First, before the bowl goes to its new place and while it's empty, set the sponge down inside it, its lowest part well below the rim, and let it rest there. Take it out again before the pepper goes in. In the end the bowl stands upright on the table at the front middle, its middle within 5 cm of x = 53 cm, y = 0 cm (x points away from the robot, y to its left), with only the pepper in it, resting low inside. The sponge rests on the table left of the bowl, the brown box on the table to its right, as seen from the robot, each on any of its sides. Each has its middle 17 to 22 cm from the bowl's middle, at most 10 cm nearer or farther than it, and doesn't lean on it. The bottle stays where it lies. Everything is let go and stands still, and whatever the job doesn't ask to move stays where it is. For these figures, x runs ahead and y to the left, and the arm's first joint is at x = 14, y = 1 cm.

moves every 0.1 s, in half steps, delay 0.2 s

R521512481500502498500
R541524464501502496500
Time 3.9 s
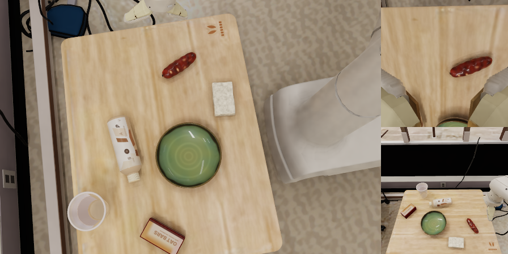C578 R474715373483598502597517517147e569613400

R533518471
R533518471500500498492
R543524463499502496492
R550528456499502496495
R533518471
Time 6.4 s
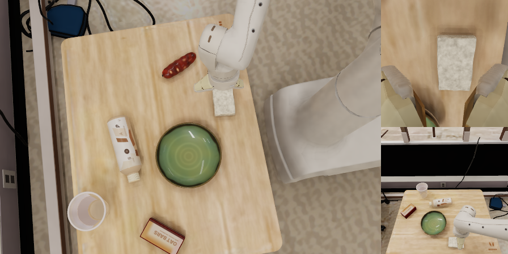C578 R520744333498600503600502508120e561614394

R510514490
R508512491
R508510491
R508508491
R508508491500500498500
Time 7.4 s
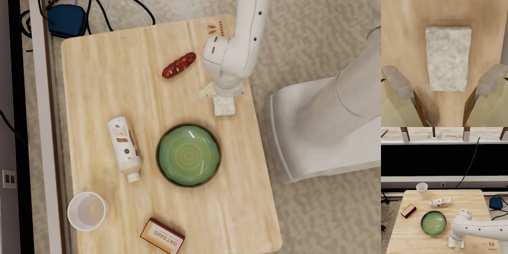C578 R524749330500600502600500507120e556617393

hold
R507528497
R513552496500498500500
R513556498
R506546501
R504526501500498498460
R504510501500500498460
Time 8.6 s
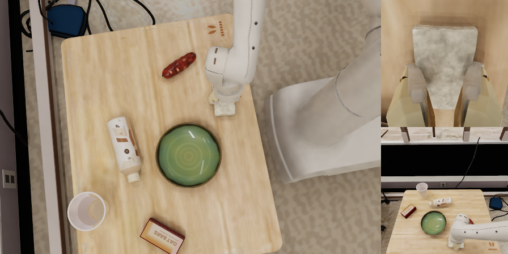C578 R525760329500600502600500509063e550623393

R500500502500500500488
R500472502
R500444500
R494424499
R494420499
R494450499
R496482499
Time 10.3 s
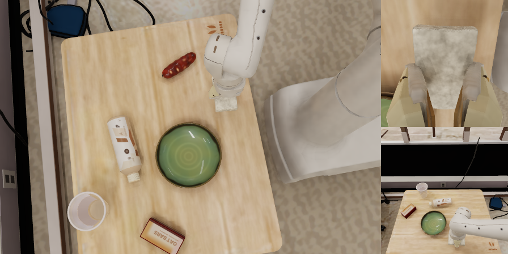C578 R524743327500600502599500514063e558614392

R471500446500476500490
R468502440500476500490
R468504440500474500490
R464502437500472500490
R468502440500474498490
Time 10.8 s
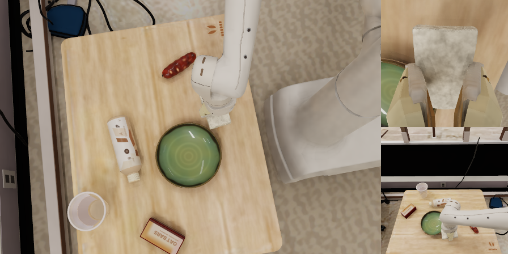C578 R516742314499600502594500534063e547617384

R468504440500476500490
R466506437500474500490
R469504442500474500490
R469508442500476500490
R466512439500474500490
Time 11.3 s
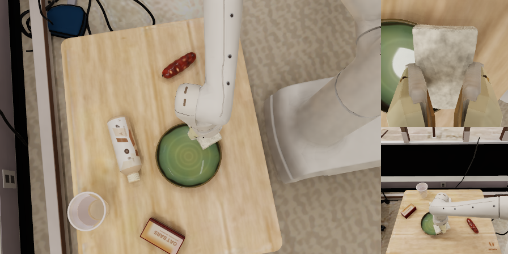C578 R508742299499600502583500556063e534622374

R469514442500474498490
R477526454500478498490
R482534464500482500490
R486532473500484500490
R488526476500486500490
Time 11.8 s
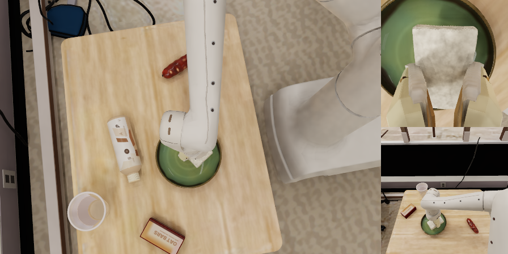C578 R501745286499600502569500572063e525628363

R492518485500492500490
R497518493
R496518497500498500490
R496520497
R496516497500498500490
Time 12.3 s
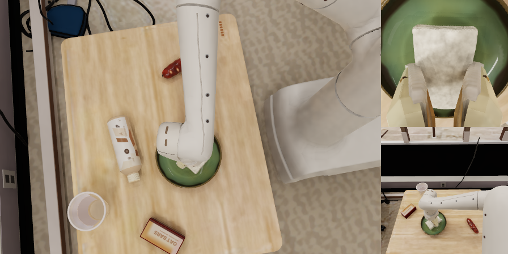C578 R499750282499600501563500578063e520632359

R498514498
R498514498500496500490
R498516498
R498514498
R498510498
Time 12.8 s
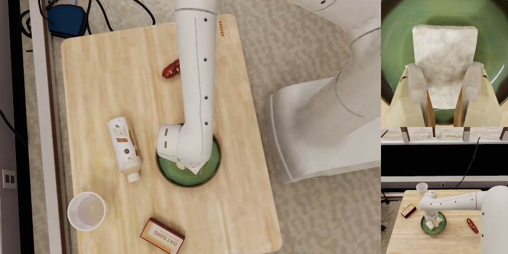C578 R498753281499600501561499579063e519634358

R498506498500500500540
R498504498500500500540
R498504500500500500531
R498504500500500500512
hold
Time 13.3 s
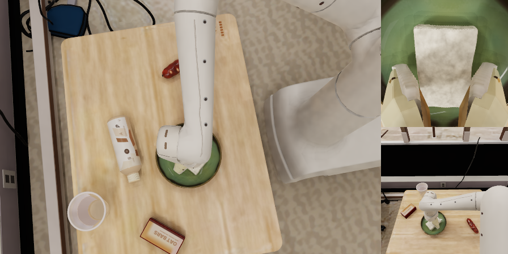C578 R498754281499600501561499580097e518634358

hold
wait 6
R499468496
R497436493
R490436466500498502500
R481456446500496502500
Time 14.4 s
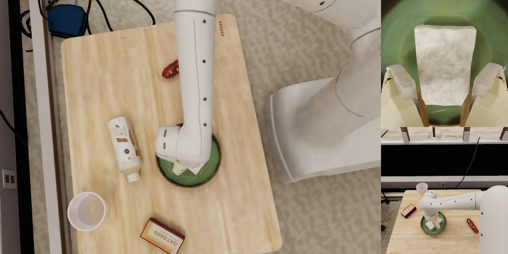C578 R498751281500600502560499580104e518634357

R485468433500494500500
R491480458
R491492456500496500500
R483498444500496500500
R482500428500494500500
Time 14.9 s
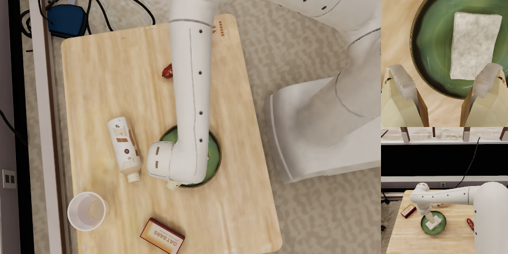C578 R494742269498600502558500581104e517631349

R490500454
R490502452500496500500
R483500442500496500500
R484502428500494498500
R490502454
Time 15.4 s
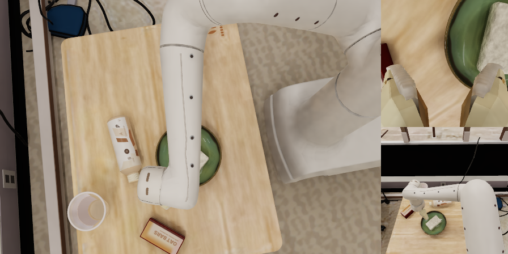C578 R490742255498600501555500583104e513634338

R490502452500496500500
R484500440500494500500
R484500428500494500500
R492502454
R492504454500496500500e499500449
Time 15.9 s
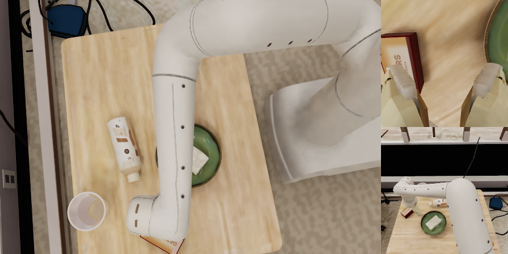C578 R485742240498600501552500586104e510638324

R484504451500496500500e500502441
R487502447500496500500
R491504458502496498500
R498504475
R499506482
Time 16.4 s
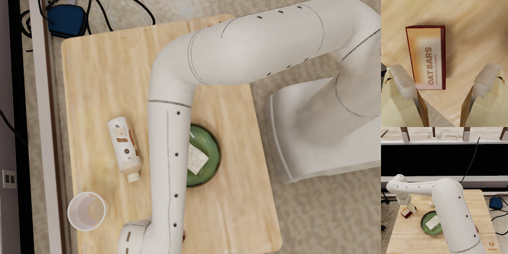C578 R482742228498600501549500587104e509640312

R497508483500498500500
R499510484e502498476
R498510486e504494478
R496504489
R498502489
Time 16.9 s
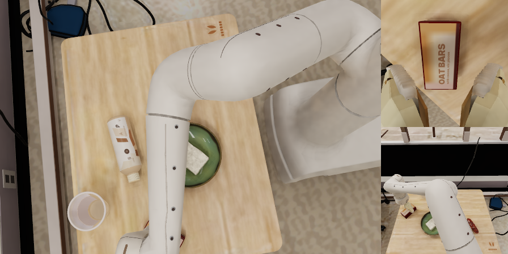C578 R481744223499600501547500588104e509642306

R499504492
R499506492500498500500
R500506490
R499504494
hold
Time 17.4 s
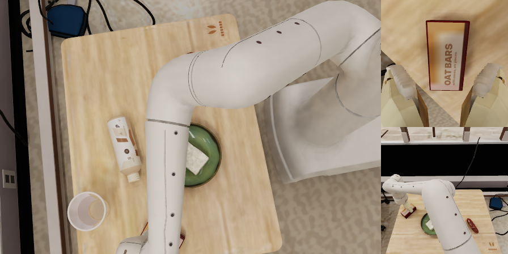C578 R480745220498600501547500588104e509642303

Re503492494
Re503492494
hold
hold
hold
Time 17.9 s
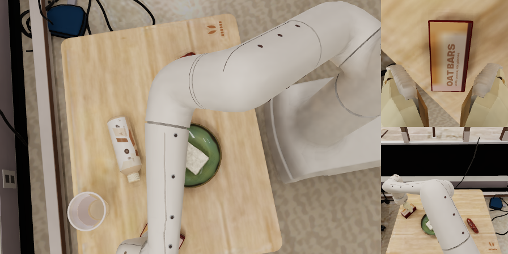C578 R480746220498600501547500589104e509643301

R499518504
R497536508
R496548510
R497548508
R499540506
R499532504
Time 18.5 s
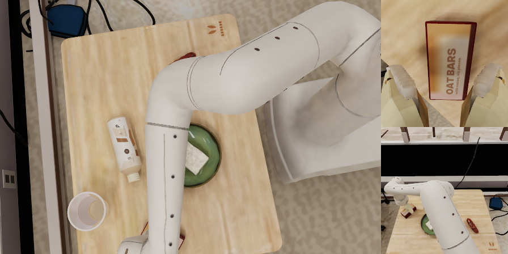C578 R480752220498600501546500589104e508645301

R499518504500502498460
R497510504500502498460
R498504502500502500460
R497504504500500500474
R497502504500500500479
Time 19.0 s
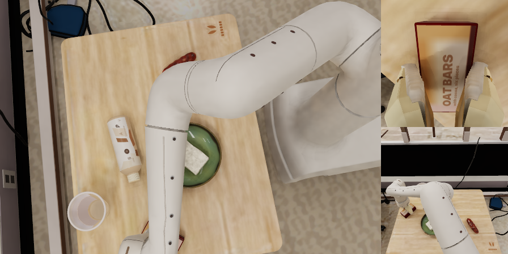C578 R480757220499600501547500588069e508648300

R498502502500500500479
R500502502500500500479
R500484502
R500466502
R498448500
R498442498
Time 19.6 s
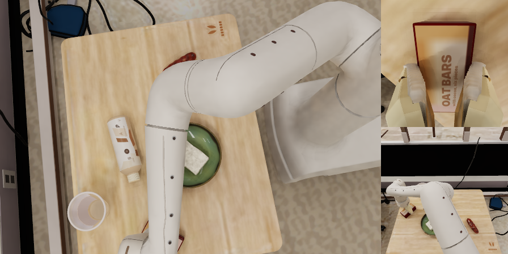C578 R480755221499600501547500588067e508647301

R501462496
R501484494
R503496496
R503496496
R503496496
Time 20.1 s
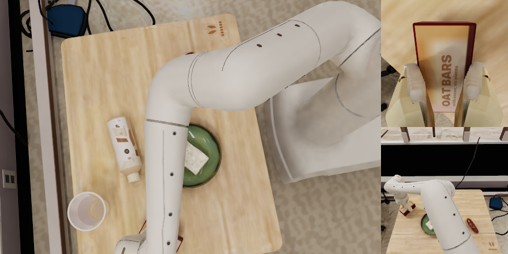C578 R479747221499600501547500588067e509642303

R503496496
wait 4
R505476517
R512454537
R513460557
R517478568500502500490
R520488572
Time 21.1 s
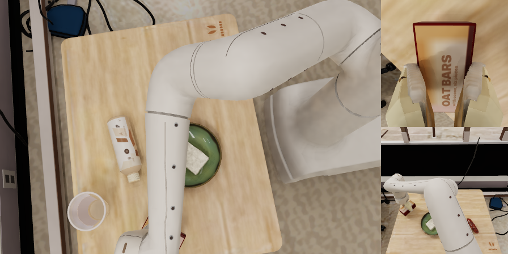C578 R481742225499600501546500589067e510639307

R512490549
R512496549
R520500560
R520500574
R512498551500502502490
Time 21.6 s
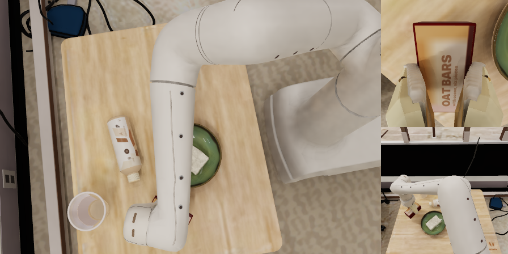C578 R486740240499600501546500589067e512632321

R512500551
R518500562
R518500574
R512498551
R512500551
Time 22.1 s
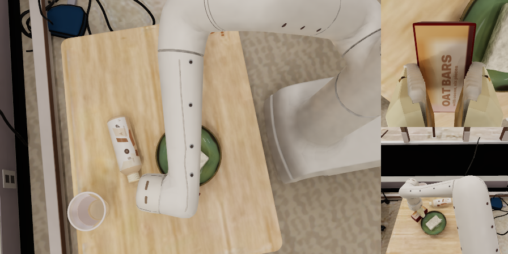C578 R491740255499600501547500588067e515627334

R520500560500502500490
R520500574
R514500551
R514500551
R520500560
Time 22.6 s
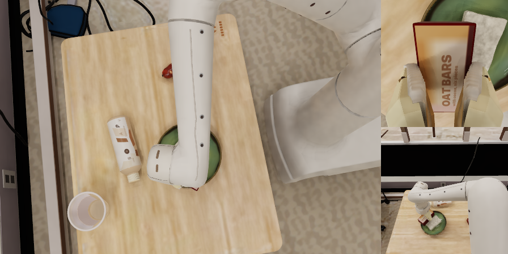C578 R496739269499600501548500588067e521623346

R522500575
R514500551
R514500551
R520500558
R522500573
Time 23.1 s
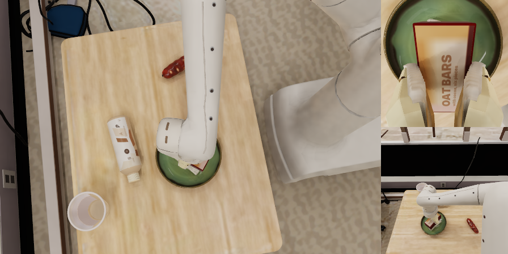C578 R500739283499600501548500588067e527619357

R516500551500504500490
R516500551
R520500560
R522500575
R516500551
